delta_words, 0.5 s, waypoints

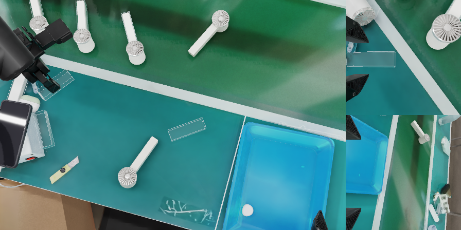R 374 794 -51, 0 60 80, 100 2 -2, 108. L -344 946 284, 0 100 1, 63 0 -78, 57. Camera 1013, 0 98 19, 100 0 0

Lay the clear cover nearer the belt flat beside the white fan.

L left 1 down 42 near 3 tipaway 0 open 1
